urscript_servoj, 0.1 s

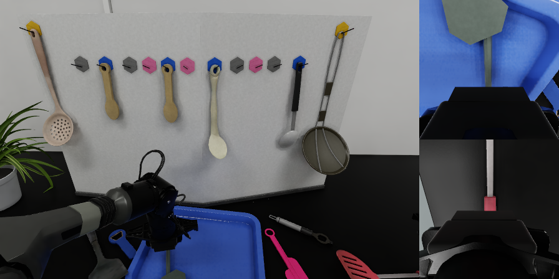R joints -36 113 -85 -11 60 60, 310 -578 63, -1 -17 -99, 100 -5 0, 44. L joints -33 119 -90 10 57 -45, 392 82 63, 26 3 -97, -12 99 0, 32. Camera 1 -12 549, 90 -4 -43, -5 -100 0
servoj([-0.6327, 1.9804, -1.4787, -0.1895, 1.0388, 1.0501]) # right
rq_move(125) # right
servoj([-0.5780, 2.0703, -1.5784, 0.1792, 1.0022, -0.7914]) # left
rq_move(159) # left

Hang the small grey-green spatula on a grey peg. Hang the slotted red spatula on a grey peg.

servoj([-0.6316, 1.9845, -1.4804, -0.1920, 1.0386, 1.0508]) # right
rq_move(123) # right
rq_move(156) # left
